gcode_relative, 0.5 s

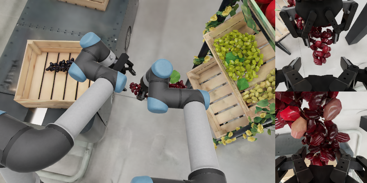R 566 22 754, 2 27 -96, -99 13 2, 63. L 586 83 779, -18 -59 -78, -96 28 1, 85. Camera 168 -42 1788, 35 7 -93, 20 -98 0

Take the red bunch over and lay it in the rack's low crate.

T1 G91 G1 X0.4 Y0.1 Z0.2 A0.1 B-0.1 C0.0 S23.3
T2 G91 G1 X1.2 Y3.6 Z5.2 A0.0 B0.0 C0.0 S85.0
